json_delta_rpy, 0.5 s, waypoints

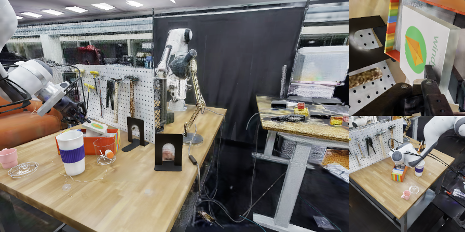R 615 264 148, 48 -47 -74, -51 54 -67, 19. Camera 120 -478 438, 84 45 -30, 47 -88 3

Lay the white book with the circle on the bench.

{"arm": {"position": {"x": 4.6, "y": -17.2, "z": 34.4}, "rotation": {"roll": 0.9, "pitch": 2.5, "yaw": 1.0}, "grip": 0.00}}
